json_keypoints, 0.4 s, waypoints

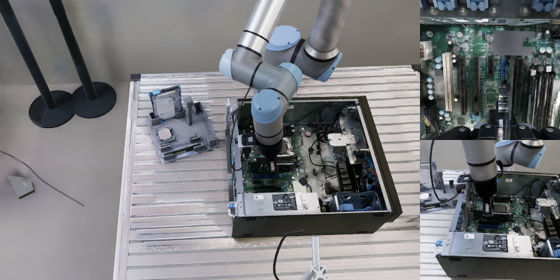R 442 -88 112, 1 18 -98, -100 3 -1, 13. Camera 1026 -316 1158, -55 3 -83, 6 100 0
{"arm": {"points": [440.5, -108.8, 230.0, 459.0, -88.2, 112.1, 425.6, -87.2, 111.8]}}

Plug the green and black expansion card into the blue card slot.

{"arm": {"points": [438.3, -113.8, 224.7, 450.0, -93.1, 106.7, 430.0, -92.4, 106.5]}}
